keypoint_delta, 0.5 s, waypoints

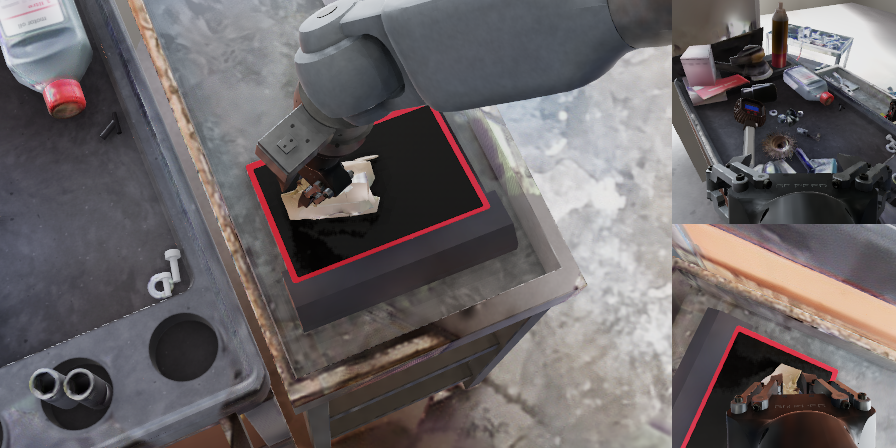R -48 976 363, -23 97 -3, -71 -14 69, 23. L -462 691 130, 19 59 78, 98 -5 -20, 102. Camera 865, 0 95 32, 100 0 0

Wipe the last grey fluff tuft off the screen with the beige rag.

R494502509496498505504500497
